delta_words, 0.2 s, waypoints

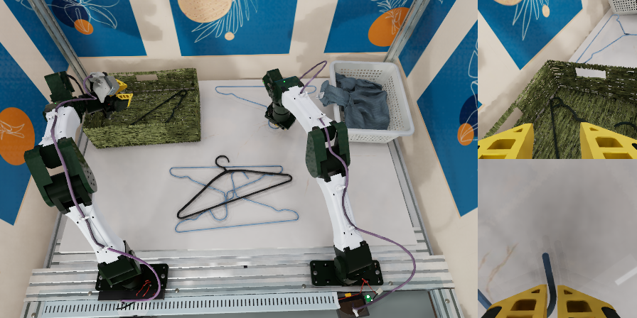R 141 923 676, 9 98 20, 78 6 -62, 5. L -358 740 672, 73 28 62, 55 31 -78, 29. Camera 971, -1 87 50, 100 1 0

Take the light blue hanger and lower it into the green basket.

R left 18 up 60 near 13 tipaway 3 ccw 3 tipleft 9 close 5 L right 42 down 3 near 31 tipaway 4 cw 4 tipleft 5 open 5
